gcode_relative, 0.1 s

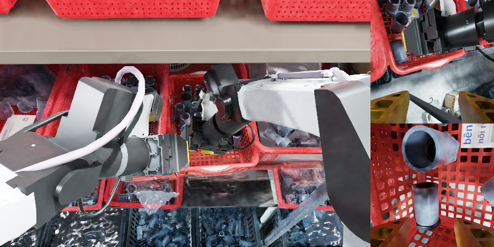R 374 -34 68, 11 42 -90, 5 -91 -42, 39. L 286 22 203, 45 -54 -72, -22 -84 49, 46. Camera 52 -5 617, 58 -1 -81, -1 -100 0

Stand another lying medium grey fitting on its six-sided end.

T1 G91 G1 X0.0 Y0.0 Z0.0 A0.0 B-0.1 C0.0 S38.6
T2 G91 G1 X0.0 Y0.0 Z0.0 A0.0 B0.0 C0.0 S47.1
